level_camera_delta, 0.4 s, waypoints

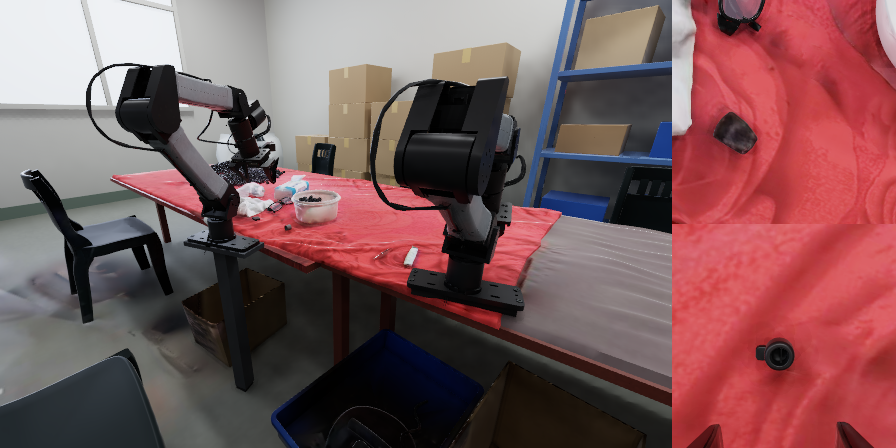R 318 261 607, 17 93 32, 89 -1 -46, 40. L -244 176 921, 13 92 37, 94 0 -33, 96. Camera 331, 0 34 94, 100 1 0

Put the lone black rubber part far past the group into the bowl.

R504512506502498501501 L500500499500500500501
